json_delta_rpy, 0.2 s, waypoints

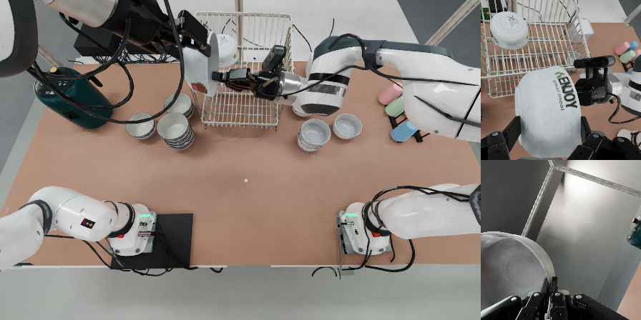R 346 88 535, 4 97 23, 41 19 -89, 6. L 300 119 646, 37 -45 -81, -30 -89 35, 73. Camera -55 18 936, 36 1 -93, -1 -100 -2

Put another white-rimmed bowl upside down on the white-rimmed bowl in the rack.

{"right": {"position": {"x": 0.0, "y": 0.0, "z": -0.1}, "grip": 0.44}, "left": {"position": {"x": 0.0, "y": 0.0, "z": -0.1}, "rotation": {"roll": 0.0, "pitch": 0.0, "yaw": 0.2}, "grip": 0.38}}
